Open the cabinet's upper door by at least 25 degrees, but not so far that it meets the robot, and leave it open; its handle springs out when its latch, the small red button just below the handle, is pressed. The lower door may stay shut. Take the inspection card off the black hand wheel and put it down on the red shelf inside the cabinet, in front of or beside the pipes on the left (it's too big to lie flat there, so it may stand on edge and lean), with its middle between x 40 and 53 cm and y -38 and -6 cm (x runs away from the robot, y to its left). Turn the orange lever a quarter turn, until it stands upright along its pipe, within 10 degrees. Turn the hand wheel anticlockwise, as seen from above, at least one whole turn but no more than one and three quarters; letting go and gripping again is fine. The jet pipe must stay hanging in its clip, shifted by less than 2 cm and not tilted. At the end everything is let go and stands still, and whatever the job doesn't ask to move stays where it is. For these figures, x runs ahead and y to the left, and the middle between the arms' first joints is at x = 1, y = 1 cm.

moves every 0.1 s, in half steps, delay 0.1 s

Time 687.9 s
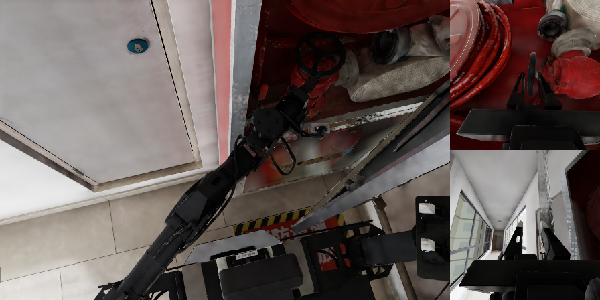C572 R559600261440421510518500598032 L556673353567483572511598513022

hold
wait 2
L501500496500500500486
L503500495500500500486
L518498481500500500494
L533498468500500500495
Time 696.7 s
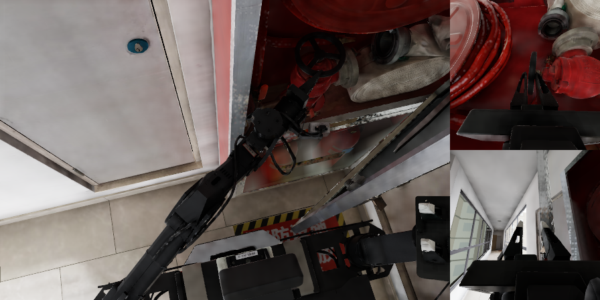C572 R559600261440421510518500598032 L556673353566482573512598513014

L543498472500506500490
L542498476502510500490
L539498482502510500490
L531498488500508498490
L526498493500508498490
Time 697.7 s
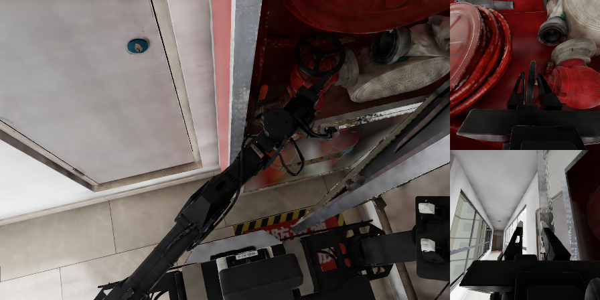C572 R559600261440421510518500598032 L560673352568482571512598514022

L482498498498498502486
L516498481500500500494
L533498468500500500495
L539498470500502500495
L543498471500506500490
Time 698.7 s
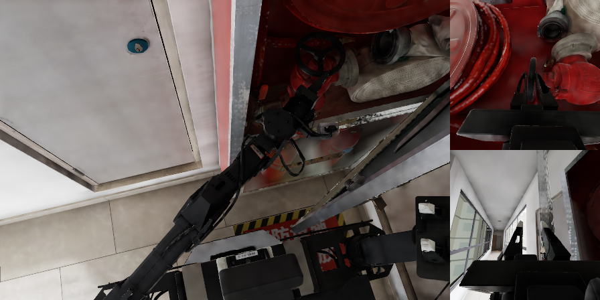C572 R559600261440421510518500598032 L561673353566484574510599513014

L504498499502504498508
L477498503
L452498504
L458498503498498502486
L482498498498498500486
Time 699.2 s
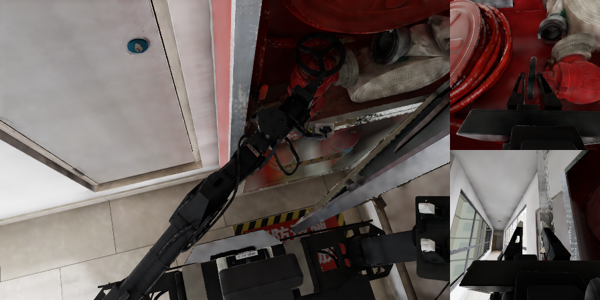C572 R559600261440421510518500598032 L558673353568483571511598513018

L516498481500500498494
L533498468500500500495
L539498470500502500495
L543496472500506500490
L542496476502510500490
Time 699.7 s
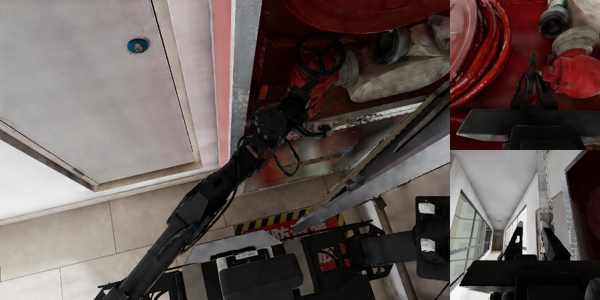C572 R559600261440421510518500598032 L557673353564484575511599512014

L539498482502510498490
L531498488502508498490
L526498493502506498490
L515498497500506498514
L502498500500504498508
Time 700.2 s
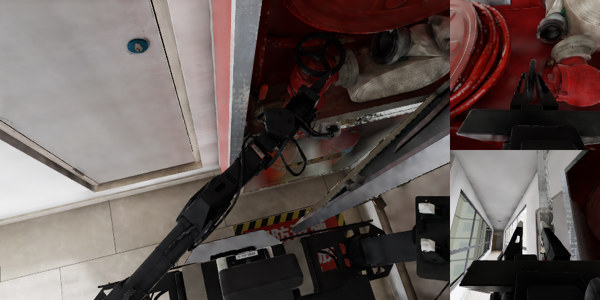C572 R559600261440421510518500598032 L561673353566483573511599513015

L489498502
L481498502
L479498504
L481498502
L483502502
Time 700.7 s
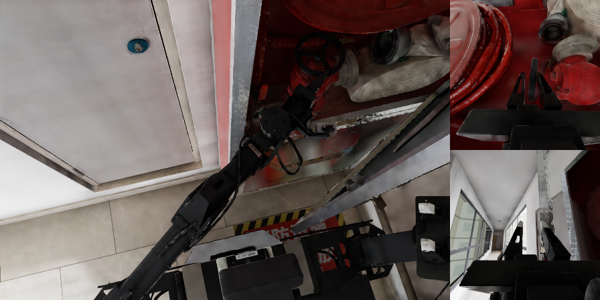C572 R559600261440421510518500598032 L559672353567482572512598513022

L483502502
L483498502
L487498501
L494498501
hold
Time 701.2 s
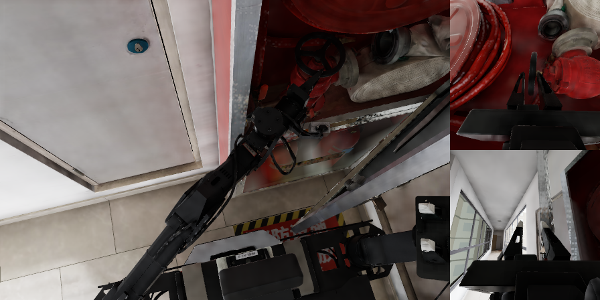C572 R559600261440421510518500598032 L556673353567483572511599513022

hold
hold
L501498496500500500486
L503498495500500500486
L520498482500500498494
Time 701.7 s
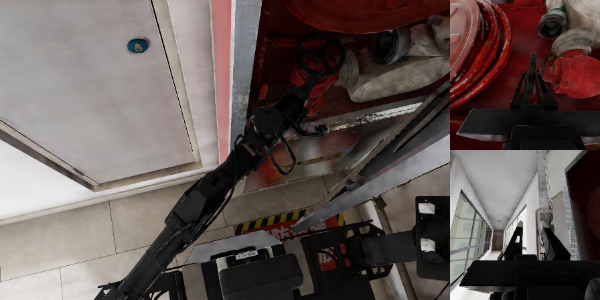C572 R559600261440421510518500598032 L556673353567483572511599513014

L533498470500502498495
L539498472502502500495
L543498472502506500490
L542496476502508498490
L537498481500510498490
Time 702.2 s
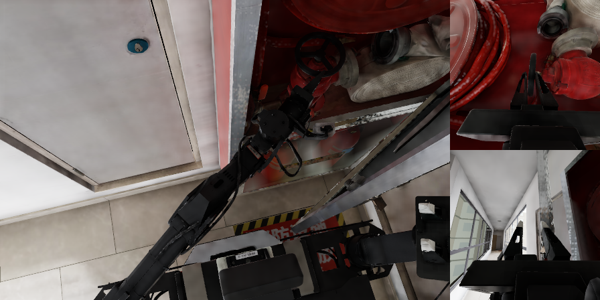C572 R559600261440421510518500598032 L558673353564484575510599513014

L531498488500508498490
L526498493502508498490
L515498497502506498514
L504498501500504498508
L477498503500502498505
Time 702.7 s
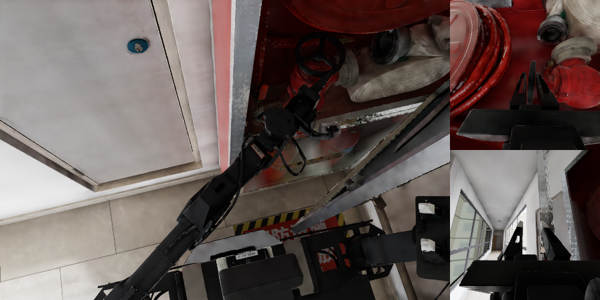C572 R559600261440421510518500598032 L562672352567483572511599513020

L452500504
L458502503498498502486
L480500498498498502486
L516498481500500500494
L535498469502500500495
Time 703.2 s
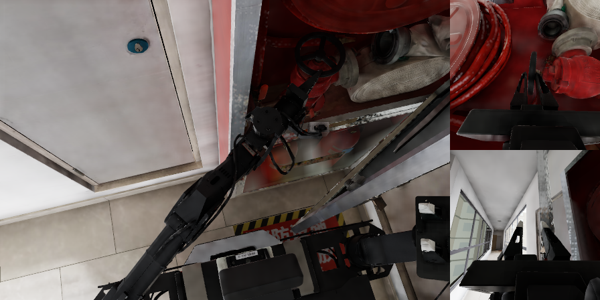C572 R559600261440421510518500598032 L556673353567483572512599513014

L541496470502502500495
L543498471502506500490
L542498476502510500490
L539496480500510498490
L534496487500508498490
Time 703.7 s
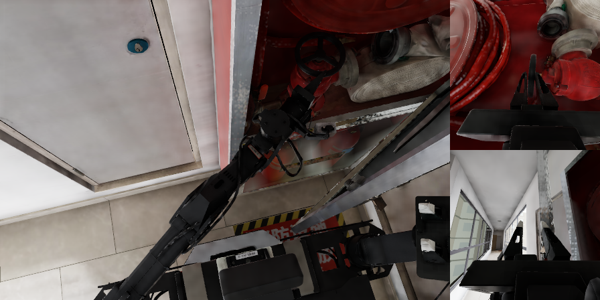C572 R559600261440421510518500598032 L559673353565484575510599513014

L528498494500508498490
L515498497502506498514
L504498499503504497508
L479498504500502498505
L477498501
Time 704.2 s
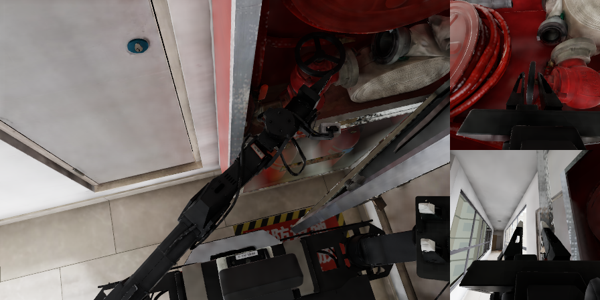C572 R559600261440421510518500598032 L562673352568483572512598513022

L456498505
L471500500500500500486
L488504497500498502486
L516500483500498500494
L533496470500500500495
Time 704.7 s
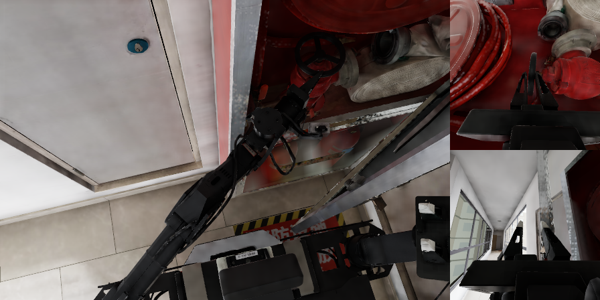C572 R559600261440421510518500598032 L556673353567483572512598513014

L537496473500502500495
L540498474502506500495
L540496478502508500490
L536496483502508498490
L531496490502508498490
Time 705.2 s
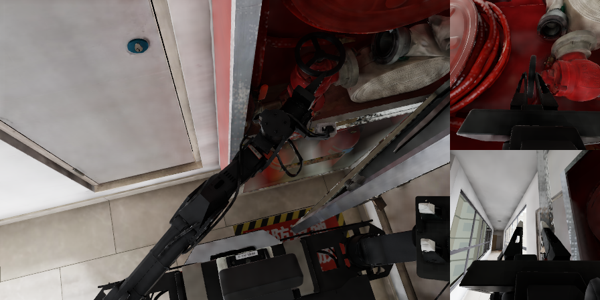C572 R559600261440421510518500598032 L559673352565484574510599512014

L526498495502506498490
L513498499500504498514
L502496500503504497508
L479498504502502498505
L474500505
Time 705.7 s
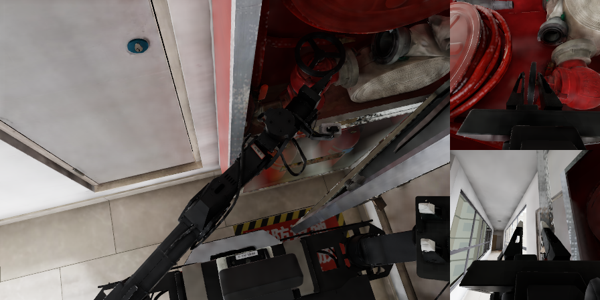C572 R559600261440421510518500598032 L562672352568482571512598513022

L456502507
L472500498498500502486
L489502495498498502486
L516500483500500500494
L533496470500500500495
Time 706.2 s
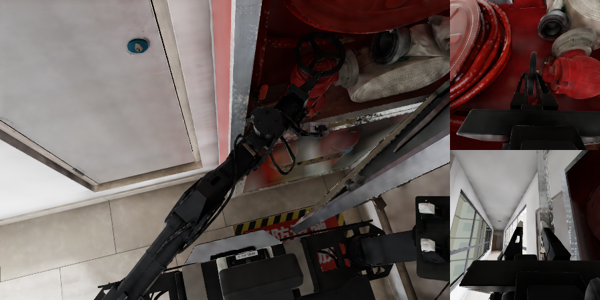C572 R559600261440421510518500598032 L556673353567483572511599513014

L539496472500502500495
L543498472500506500490
L542496476502508498490
L537496481502508498490
L531496488502508498490
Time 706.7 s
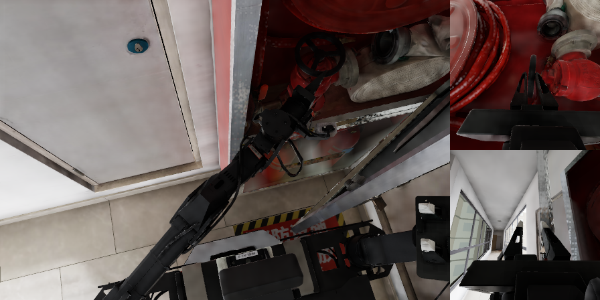C572 R559600261440421510518500598032 L559673353565484575510599512014

L526498493502508498490
L515496497502506498514
L504496501502504498508
L491498502
L483500502
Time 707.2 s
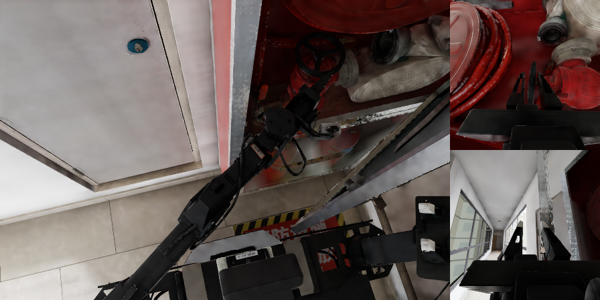C572 R559600261440421510518500598032 L562672352568483572511598513022

L479502504
L479498502
L484500501
L484504501
L483502502
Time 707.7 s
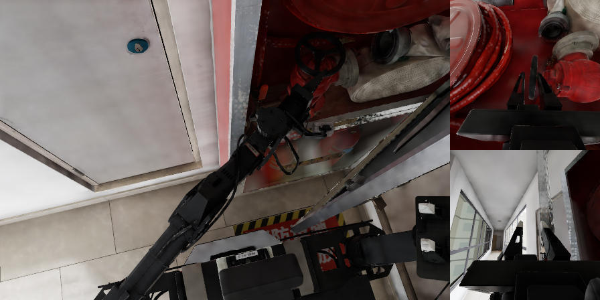C572 R559600261440421510518500598032 L558672353568482572511598513022

L489500502
L496500501
hold
hold
hold
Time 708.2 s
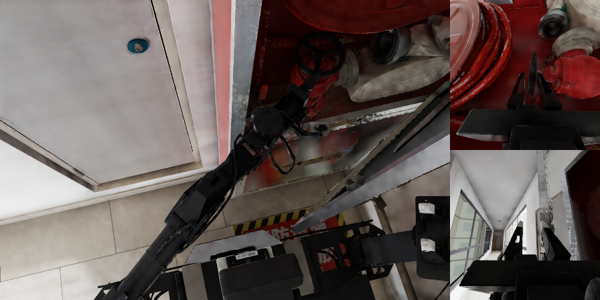C572 R559600261440421510518500598032 L556672353567483572511599513022

L503500497500500498486
L503500495500500498486
L520498482500500500495
L535496469500500500495
L539498470500502500494
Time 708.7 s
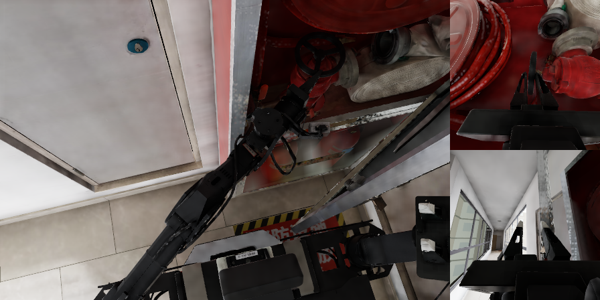C572 R559600261440421510518500598032 L556673353566483573511599513014

L543498472500508500490
L544496477502510500490
L539496482502510498490
L531496488502508498490
L526496493502508498490
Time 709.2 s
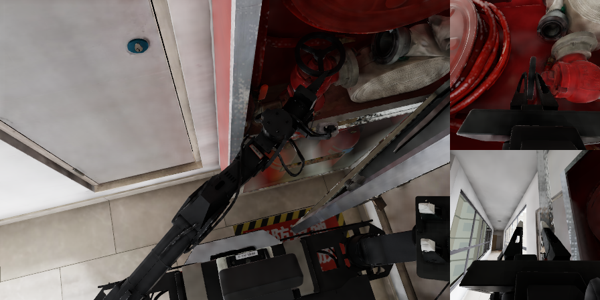C572 R559600261440421510518500598032 L560673353565484574510599512014

L515496497502506498514
L504496501503504497508
L481498504
L477500503
L456502505
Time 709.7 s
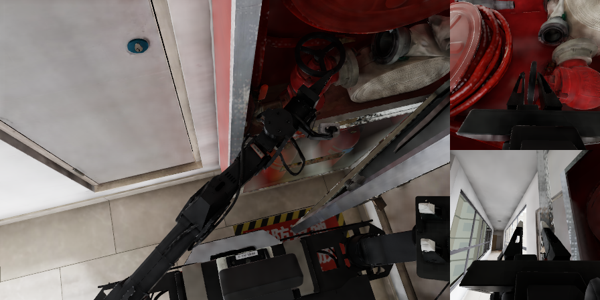C572 R559600261440421510518500598032 L561672352568482571512598514022

L469500499498500502486
L488504499498498502486
L516500485500500500494
L533496470502500500495
L537496473502500500495
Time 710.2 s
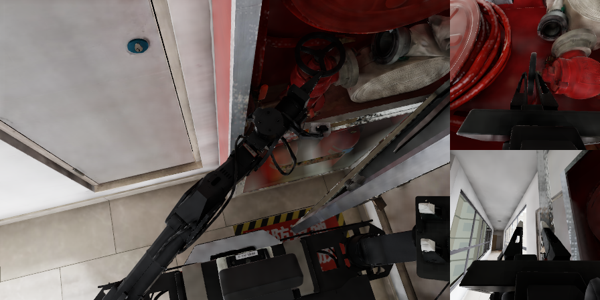C572 R559600261440421510518500598032 L556673353566483573511599512014

L540500474
L539496480502508498490
L536496483502510498490
L531496490500508498490
L524496495500506498490
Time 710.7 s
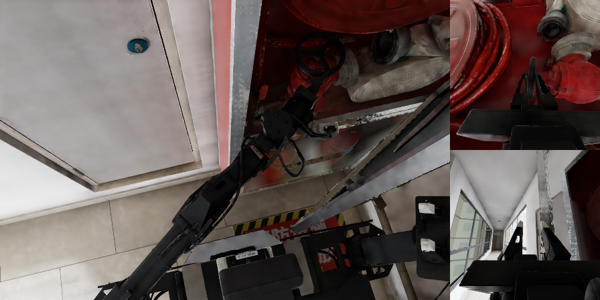C572 R559600261440421510518500598032 L560673352565484574510599513014

L513496499502506498514
L502496500502504498508
L478498506500502498505
L474500505
L456500507
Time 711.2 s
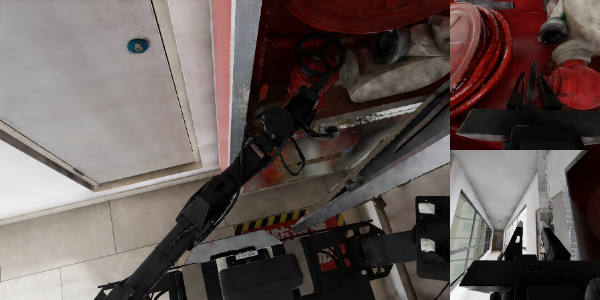C572 R559600261440421510518500598032 L561672352568482571512598513022

L471500504
L485504501500498502486
L501502494500500502486
L518498483500500500494
L528496475500500500495
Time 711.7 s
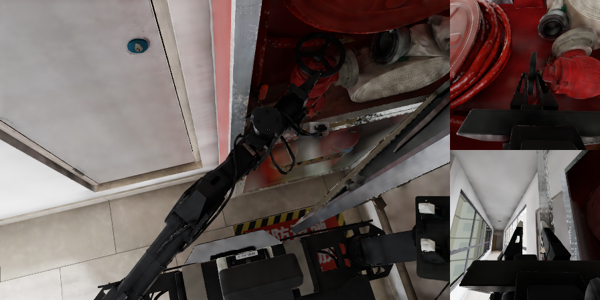C572 R559600261440421510518500598032 L556673353567483572512599513014

L533496470500502500495
L537498471
L543498472502508500490
L544496477502508498490
L539496482502508498490
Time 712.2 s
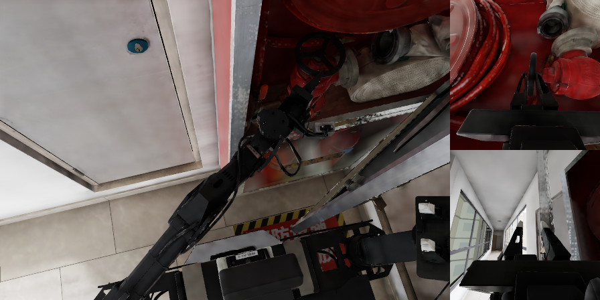C572 R559600261440421510518500598032 L558673353564484575510599512014

L532496486502508498490
L526496493502508498490
L515496497502508498514
L504496499503504497508
hold
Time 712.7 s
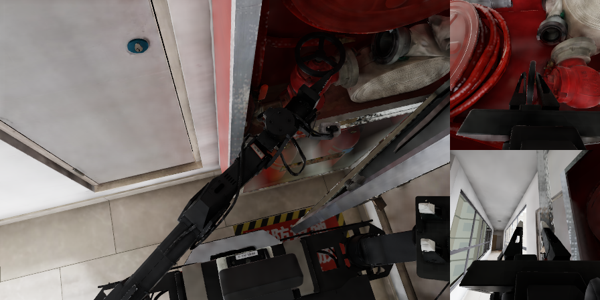C572 R559600261440421510518500598032 L562673352567483572511599513020

hold
hold
hold
hold
hold
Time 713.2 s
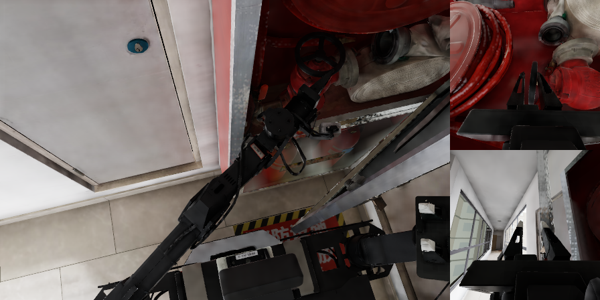C572 R559600261440421510518500598032 L562672352567482572512598513022

L491504494498494502507
L477506483497492503507
L457504462497486505500
L452500457497484505500
L451518453495482511500
L451534453495478515500
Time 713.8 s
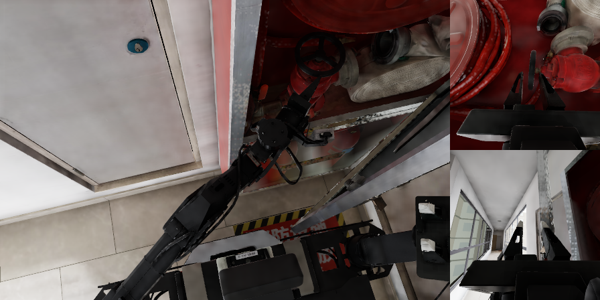C572 R559600261440421510518500598032 L554673348559485579509599512028

L463534461495482513500
L467540462497484514500
L463538465497482514500
L466538466497484514500
L482518478498490510500
